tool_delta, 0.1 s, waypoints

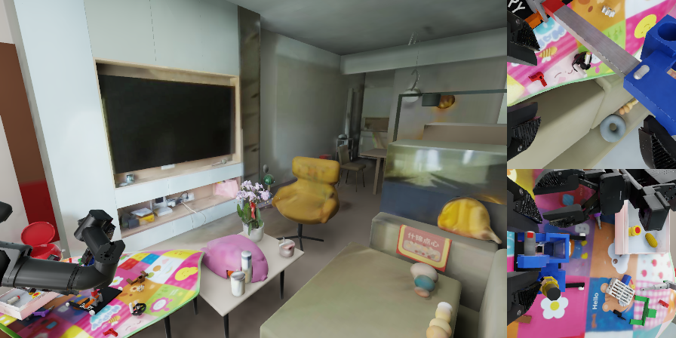R -823 742 1048, -49 86 16, 31 0 95, 41. L -877 867 963, 95 32 -6, 18 -66 -73, 44. Camera 1021, 0 24 97, 100 0 0

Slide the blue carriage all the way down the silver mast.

R484500525500501500459 L500500500500500500501
